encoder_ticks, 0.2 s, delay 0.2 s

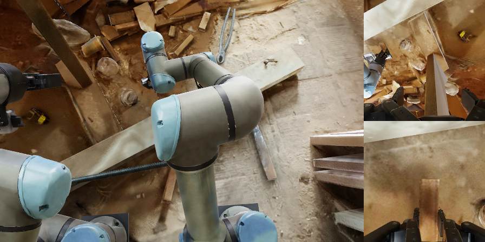R joints 102 -51 96 -134 -91 -2, 588 24 28, -5 -1 -100, -25 97 0, 28. L joints 73 -126 111 -104 -82 -15, 381 293 512, 50 0 -87, -1 100 0, 87. Camera 75 -1 1067, 32 -6 -95, -7 -100 4
3204,1472,3146,528,1018,2020,28,2879,614,3312,861,1116,1882,87

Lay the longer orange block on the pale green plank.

3218,1305,3219,607,1012,2221,0,2879,614,3312,861,1116,1882,87
